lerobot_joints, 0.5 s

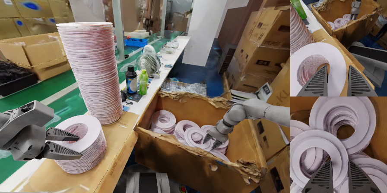R joints -14 -55 -85 -49 145 -46 -39, 343 -424 -197, 5 9 -99, -66 -75 -10, 49. L joints 153 52 -90 -154 -49 50 -53, 116 265 148, 31 -44 -84, -84 -54 -3, 65. Base. Camera -113 25 543, 81 -1 -59, 0 -100 2
{"right_j1.pos": -14.2, "right_j2.pos": -54.7, "right_j3.pos": -85.3, "right_j4.pos": -49.0, "right_j5.pos": 145.4, "right_j6.pos": -46.2, "right_j7.pos": -39.0, "right_grip.pos": 41, "left_j1.pos": 153.4, "left_j2.pos": 51.8, "left_j3.pos": -90.1, "left_j4.pos": -154.5, "left_j5.pos": -48.7, "left_j6.pos": 50.1, "left_j7.pos": -53.0, "left_grip.pos": 54, "forward.pos": 0.0, "left.pos": 0.0, "turn_left.pos": 0.0}

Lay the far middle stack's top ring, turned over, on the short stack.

{"right_j1.pos": -13.7, "right_j2.pos": -58.6, "right_j3.pos": -84.6, "right_j4.pos": -55.6, "right_j5.pos": 148.2, "right_j6.pos": -45.0, "right_j7.pos": -43.4, "right_grip.pos": 34, "left_j1.pos": 153.4, "left_j2.pos": 51.7, "left_j3.pos": -90.2, "left_j4.pos": -154.6, "left_j5.pos": -48.7, "left_j6.pos": 50.1, "left_j7.pos": -53.0, "left_grip.pos": 55, "forward.pos": 0.0, "left.pos": 0.0, "turn_left.pos": 0.0}
